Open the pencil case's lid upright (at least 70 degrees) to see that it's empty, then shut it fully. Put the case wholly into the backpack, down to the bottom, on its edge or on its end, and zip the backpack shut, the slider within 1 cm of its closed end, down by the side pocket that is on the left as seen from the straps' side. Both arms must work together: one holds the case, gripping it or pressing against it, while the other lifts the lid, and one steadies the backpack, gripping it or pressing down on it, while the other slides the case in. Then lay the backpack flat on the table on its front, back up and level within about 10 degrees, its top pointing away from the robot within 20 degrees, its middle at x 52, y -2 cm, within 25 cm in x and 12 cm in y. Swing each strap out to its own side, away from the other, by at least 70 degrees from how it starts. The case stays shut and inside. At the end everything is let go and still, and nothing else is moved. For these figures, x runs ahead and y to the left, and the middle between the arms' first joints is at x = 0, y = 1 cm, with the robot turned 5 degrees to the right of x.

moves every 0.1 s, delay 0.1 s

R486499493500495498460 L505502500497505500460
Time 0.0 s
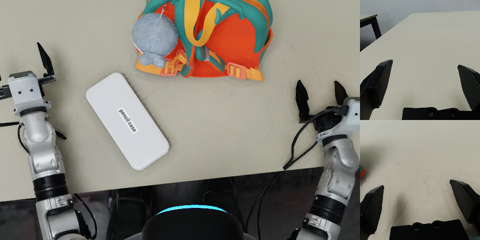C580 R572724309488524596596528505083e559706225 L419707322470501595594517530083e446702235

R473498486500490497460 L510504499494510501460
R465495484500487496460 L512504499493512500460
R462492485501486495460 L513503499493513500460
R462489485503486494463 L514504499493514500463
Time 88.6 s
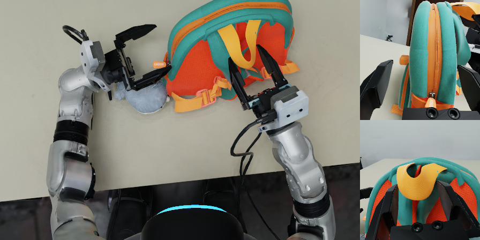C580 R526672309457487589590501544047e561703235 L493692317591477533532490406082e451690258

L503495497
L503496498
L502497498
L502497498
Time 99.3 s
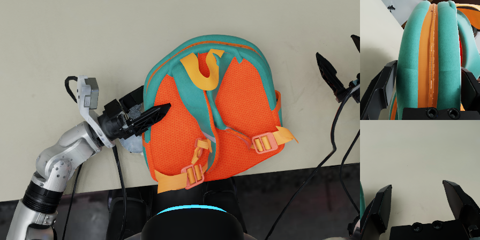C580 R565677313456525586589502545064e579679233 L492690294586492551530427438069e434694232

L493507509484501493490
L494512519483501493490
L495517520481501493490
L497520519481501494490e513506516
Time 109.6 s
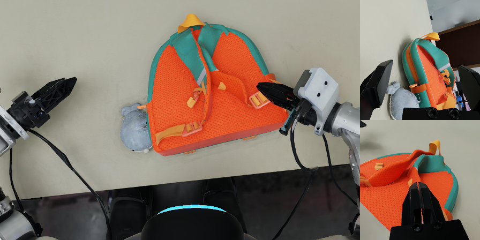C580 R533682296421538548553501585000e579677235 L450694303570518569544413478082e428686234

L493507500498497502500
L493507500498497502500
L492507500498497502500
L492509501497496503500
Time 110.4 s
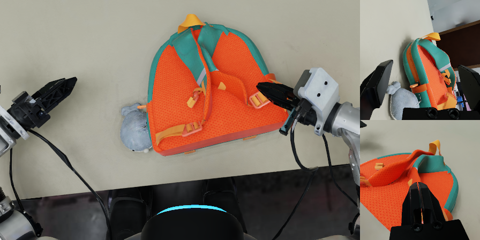C580 R533682296421538548553501585000e579677235 L450694303569519570545413479082e428687234

L492507500498496502500
L491509501497496503500
L492508501497496503500
L492507501498497503500
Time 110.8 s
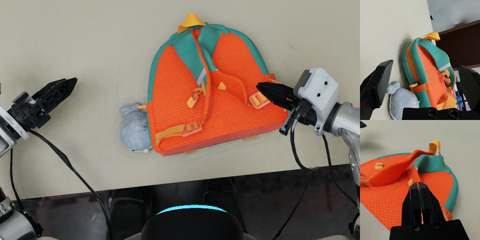C580 R533682296421538548553501585000e579677235 L450694302570518569544413478082e428687234

L492507501498497503500
L492507501498497502500
L491508501497496503500
L491508501497496503500
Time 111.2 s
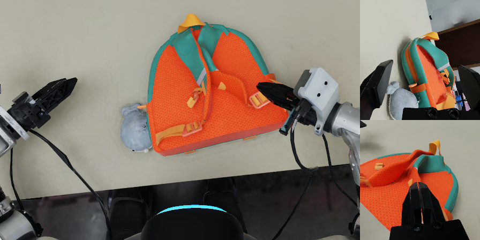C580 R533682296421538548553501585000e579677235 L450694302570518569544413478082e428687234

L492507501497496503500
L492506501498496503500
L492506501498497503500
L492506500498497502500
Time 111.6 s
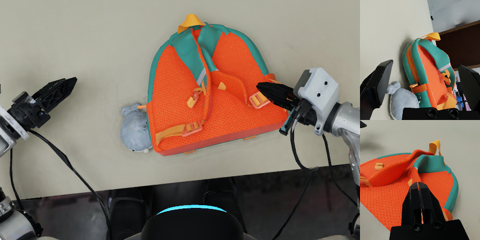C580 R533682296421538548553501585000e579677235 L450694303569518570545413479082e428687234

L492507501498497502500
L492508501497496503500
L492509501497496503500
L492508500497496503500
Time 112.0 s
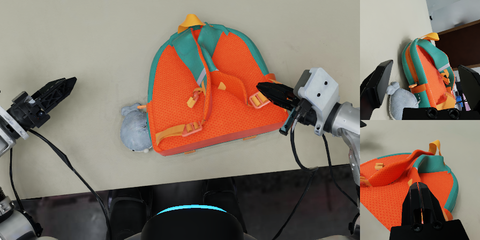C580 R533682296421538548553501585000e579677235 L450694303570518570544413478082e428686234

L493507500498497502500
L493507500498497502500
R487508502500495499500 L492507500498497502500
R473515503499489498500 L492508501497496503500
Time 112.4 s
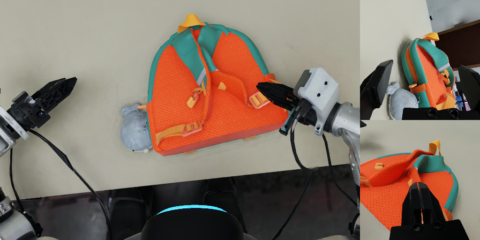C580 R532682296421538548552502585000e579677236 L450693302570518569544413478082e428687234

R475516503499489497500 L492509501497496503500
R478522501498491496500 L492508501497496503500
R478524499498492497500 L493506500498497502500
R477524497499493497500 L493506500498497502500
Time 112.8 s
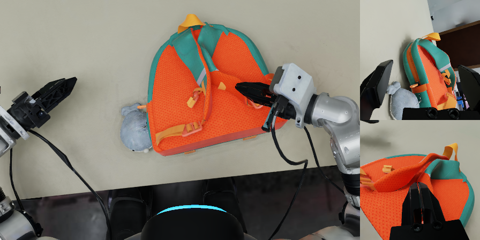C580 R523687297416539537541502591000e576680241 L450694303569519570545413479082e428687234

R480522496499495497500 L493506500498497502500
R479517498500497497500 L492507500498497502500
R476512500 L492507500498497502500
R476503503 L492508501497496503500
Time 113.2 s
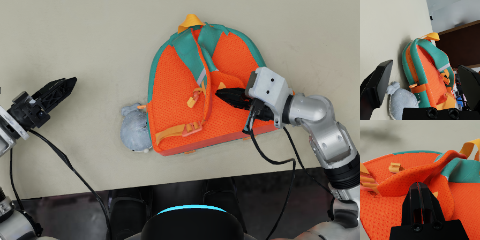C580 R515694296414541531535503593000e573683244 L450694302570518569544413478082e428687234

R477496504 L492509501497496503500
R477490504 L492508501497496503500
R478488503 L493506500498497502500
R477488503 L493506500498497502500
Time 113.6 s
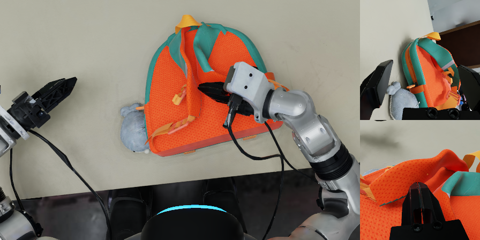C580 R507691299415542533536500593000e569684250 L450694303569519570545413479082e428687234

R477489503 L493506500498497502500
R475493503 L492506500498497502500
R476497504 L492507500498497502500
R474500504 L492507500498497502500
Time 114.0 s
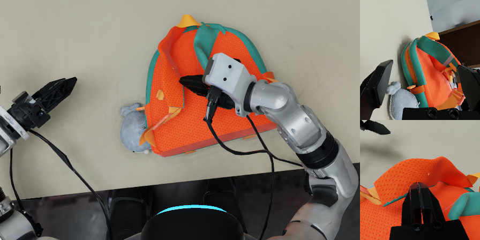C580 R499686300415542532535501593000e563683257 L450694302570518569544413478082e428687234

R474502505 L492508501497496503500
R473504505 L491509501497496503500
R475506505 L492508501497496503500
R480503505500503498500 L492507500498497502500
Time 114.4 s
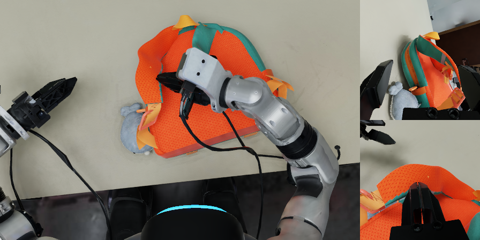C580 R489686301414542530534503594000e556683262 L450694303569518570544413479082e428687234

R485498506501505498500 L492507500498497503500
R505489504501510498500 L492507501498497503500
R524482502500515497500 L491508501497496503500
R534491498500516498500 L492508501497496503500
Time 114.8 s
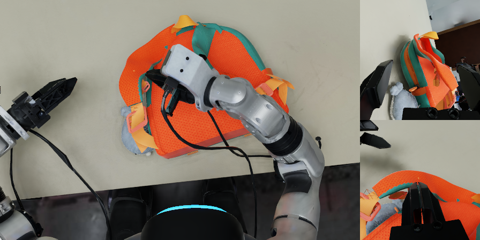C580 R488684303419544539545502589000e551684263 L450694302570518569544413478082e428687234

R537507498499517498500 L492508501497496503500
R527510498500512499500 L492507500497497502500
R526507500502511498500e515508487 L492507500498497502500
R525509500502511498500e518506486 L492507500498497502500
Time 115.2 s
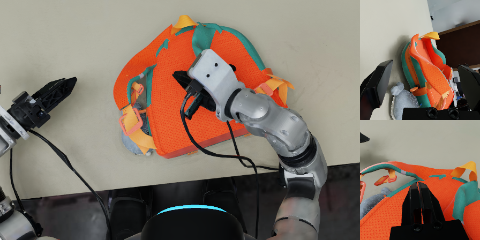C580 R498687303428547551559503581000e554688260 L450694302570518569544413478082e428687234

R524511499501511499500 L492508501497496503500
R512504498501506501500 L492508501497496503500
R509504500501505500500 L492507501497496503500
R509506500501505500500e512500490 L493506500498497502500
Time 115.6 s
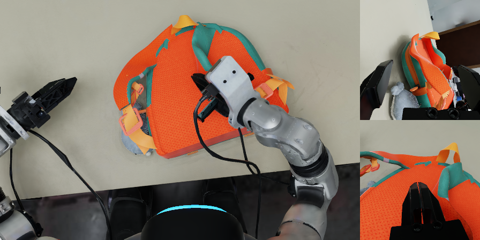C580 R506691303435548559568502573000e559690255 L450694303569519570545413479082e428687234

R509509500501505499500e513500489 L493506500498497502500
R506507499501503500500 L492506500498497502500
R502506499501502501500 L492507501498497503500
R504505500 L492507501498497503500
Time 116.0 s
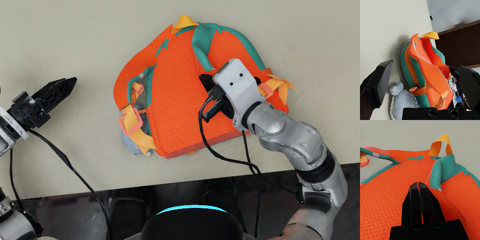C580 R509693304438548562572503569000e562690252 L450694302570518569544413478082e428687234

R505505500502503499500 L492508501497496503500
R505505500501503499500 L492509501497496503500
R504504500 L492508501497496503500
R502501501 L492507500498497502500
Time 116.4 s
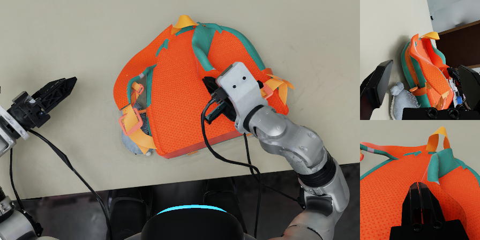C580 R511696303440548564574503567000e563691250 L450694303569519570545413479082e428687234

L492507500498497502500
L492507500498497502500
L491509501497496503500
L492509501497496503500
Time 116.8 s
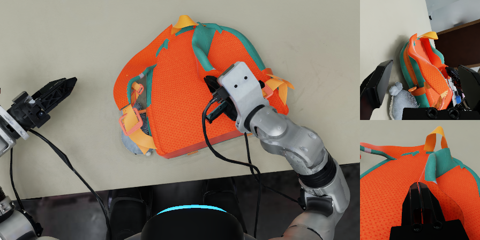C580 R512696304441548565575502566000e564691250 L451693302570517569544413478082e428687234

L491509501497496504500
L492508501497496503500
L492507500497496503500
L492507500498497503500
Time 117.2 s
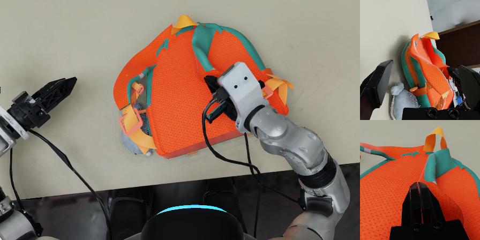C580 R512696304441548565575502566000e564692250 L450694303569519570545413479082e428687234

L493506500498497502500
L492508500498497502500
L492509501497496503500
L492509501497496503500
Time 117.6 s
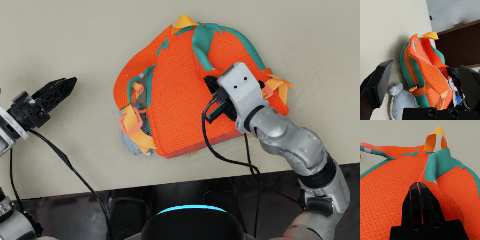C580 R511696304441548565575502566000e564692250 L450693302570518569544413478082e428687234

L492509501497496503500
L492507500498497502500
L492507500498497502500
L492508500497497502500
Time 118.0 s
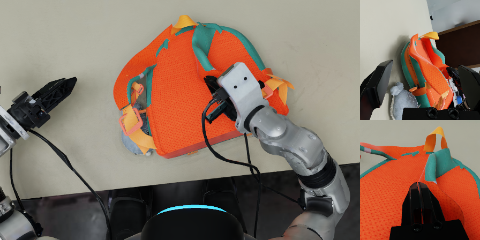C580 R511696304441548565575502566000e564692250 L450693302570518569544413478082e428687234

L491509501497496503500
L492509501497496503500
L492508501497496503500
L492508501497497503500
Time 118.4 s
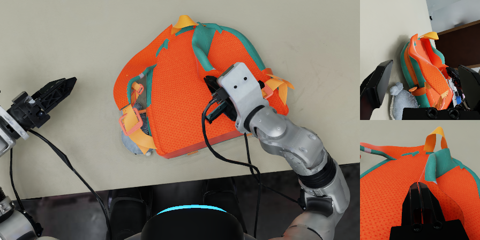C580 R511696304441548565575502566000e564692250 L450694303570518570544413479082e428687234

L493507500498497503500
L493507500498497503500
L492509500497497503500
L492508501497496503500
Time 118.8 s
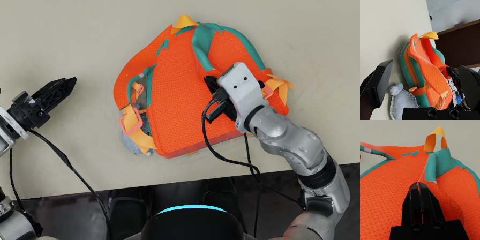C580 R511696304441548565575502566000e564692250 L450693302570518569544413478082e428687234

L492509501497496503500
L492508501497496503500
L493507500498497502500
L493507500498497502500
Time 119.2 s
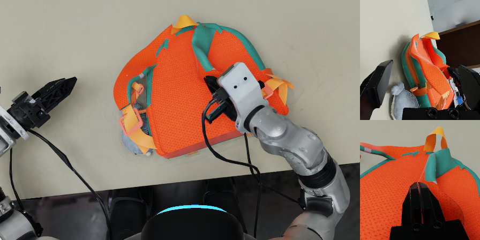C580 R511696304441548565575502566000e564692249 L450694303569519570545413479082e428687234

R505507501500499500500 L493507500498497502500
R510514502500497500500 L492508501497496503500
R516508509 L492508501497496503500
R517497515 L492507500498497502500
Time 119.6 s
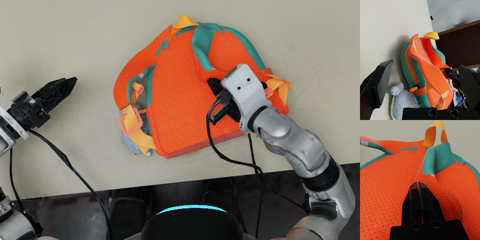C580 R514699304440548563573502568000e566690248 L450694303569519570545413479082e428687234

R517487518 L493506500498497502500
R517482519 L492507500498497502500
R519484520 L492509501497496503500
R520487520 L492508501497496503500
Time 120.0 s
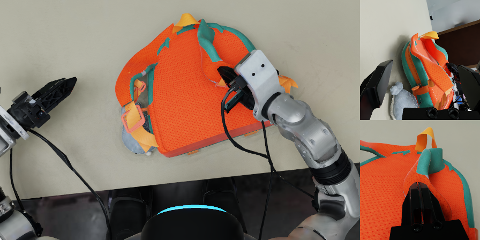C580 R518695309438548562572502570000e569686249 L450693302570518569544413478082e428687234

R523491520 L492508501497496503500
R524494520 L492507500498497502500
R525499520 L493506500498497502500
R526502519 L492507500498497502500
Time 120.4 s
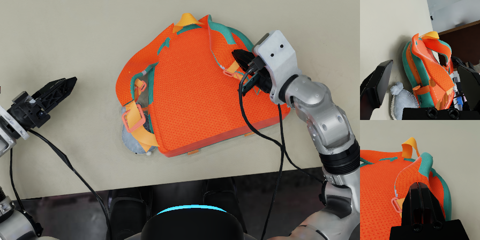C580 R525691315438547563572502570000e570681251 L450694303570518570544413478082e429687234

R526507518 L492508501497496503500
R526511517 L492508501497496503500
R525514516 L492508501497496503500
R525516514 L493506500498497502500
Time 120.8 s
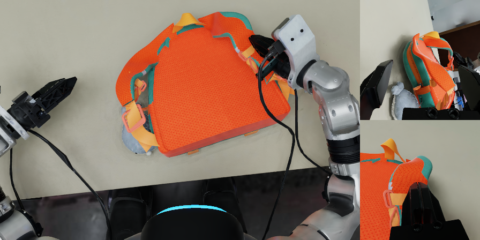C580 R534692323439546565573501569000e570679252 L450694303569519570545413479082e429687234

R516513508 L493506500498497502500
R512507508 L494506500499498502500
R510501509 L494505500499498502500
R512498511 L493506500498497502500
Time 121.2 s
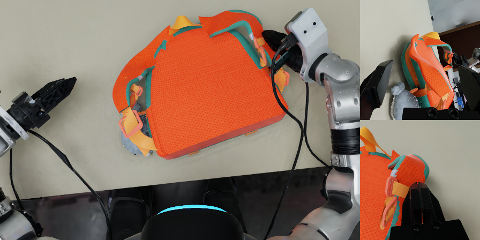C580 R539696326439548563573502568000e569678254 L450694302569519570545413479082e428687234

R513488513 L494506500498497502500
R513481514 L494506501498497502500
R509486510 L495504501
R505495505 L495504501
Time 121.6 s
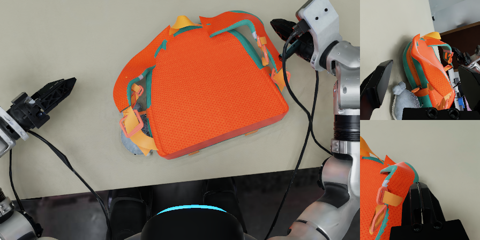C580 R544692330439548564573502568000e567674257 L450695302568520570546413480082e428687234

R501498501 L495504501
R499496502 L495504501
R499495502 L495504500
R499495502 L495504500
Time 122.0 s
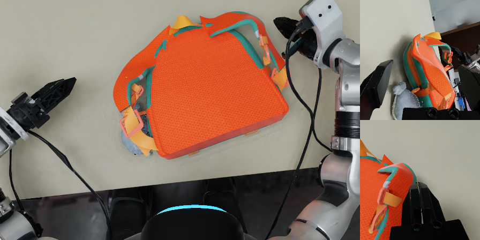C580 R544693330440549563573502568000e566673258 L450695302568520570546413480082e428687234

R499494502 L495504501
R499494502 L495504501
R499494502 L495504501
R498494502 L495504501
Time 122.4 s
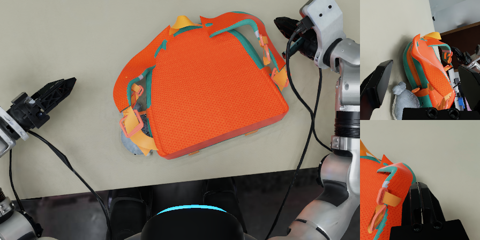C580 R544693330440549563573502568000e566673258 L450695302568520570546413480082e428687234

R498494502 L495504501
R498494502 L495504501
R498495502 L495504501
R498495502 L495504501
R498494502 L495504501
R499494501 L495504501
R499494502 L495504501
R499494502 L495504501
R499495502 L495504501
R499495501 L495504500
R499495501 L496503500
R499495501 L497503500
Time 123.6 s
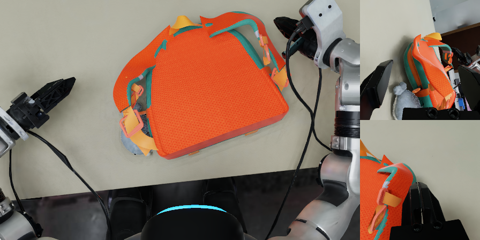C580 R544693330440549563573502568000e566673258 L449695303568520571546413481082e428687234

R500495501 L497502500
R500495501 L497502500
R500496501 L497502500
R518484496502502501540 L498502500
R535472490503504501540 L497502500
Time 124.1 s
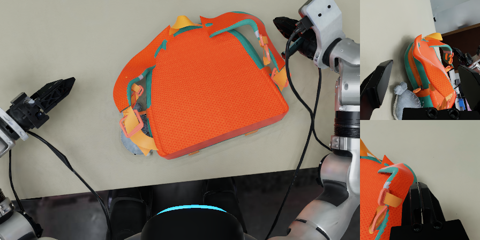C580 R545692330440549563573502568006e567673257 L449695303568520571546413481082e428687234

R543475489505509503540 L497502500
R537485492506511505540 L497502500
R530493494506511506539 L497502500
R519490498506507504524 L497502500
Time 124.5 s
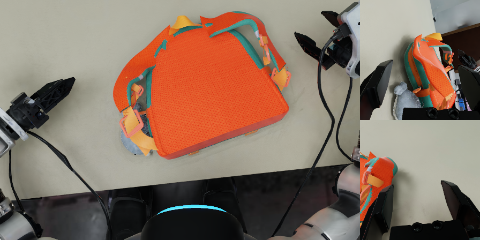C580 R559688327446546571580501560067e572671252 L449695303568520571546413481082e428687234

R516490499505506504508 L497502500
R516492499505506503500 L498502500
R518495498504507503500
R515494498504506502500
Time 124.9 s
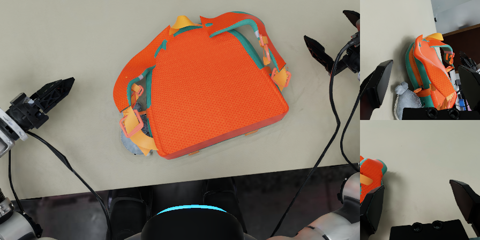C580 R566687326452540578585501552082e574672249 L449695303567521571547413482082e428687233

R511493499504504502500
R510493499503504502500
R510494499503504502500
R512496499503504502500
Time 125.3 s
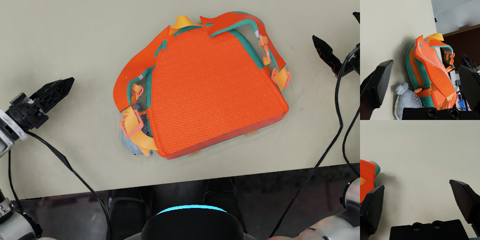C580 R569686325454538580587501549082e575673247 L448696303567521571547413482082e428687233

R510496499503504502500
R509495500502503502500
R506496500
R504495500
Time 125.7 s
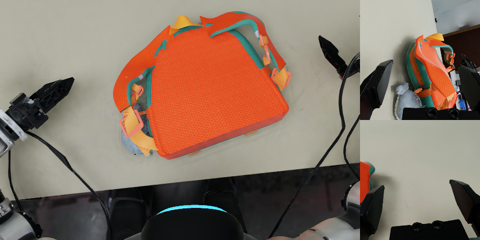C580 R572686325457536583589502546082e576673246 L448696303567521571547414482082e428687233

R502496500
R502496500
R502496500
R502496500
R502496500
R502496500
R501497500
R501497500
R501497500
R501497500
R501497500
R501497500
R501497500
R501497500
R501497500
R501497500
R501498500
R500498500
R500498500
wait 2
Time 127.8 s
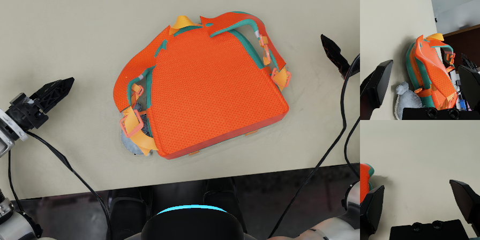C580 R572685325457536583589502546082e576673246 L448696303567521571547414482082e428687233

hold
hold
hold
hold
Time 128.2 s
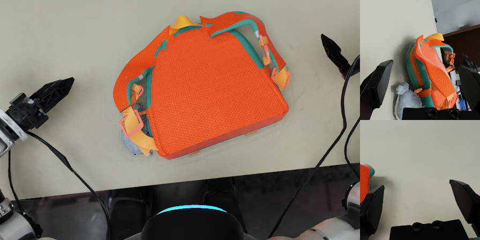C580 R572685325457535583589502546082e576673246 L448696303567521571547414482082e428687233

hold
hold
hold
hold
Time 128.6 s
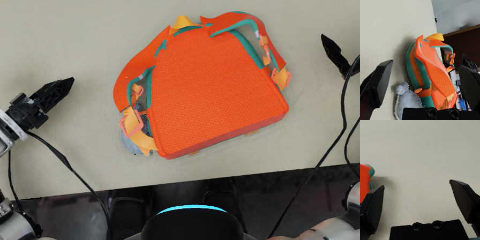C580 R572685325457535583589502546082e576673246 L448696303567521571547414482082e428687233

hold
hold
hold
hold
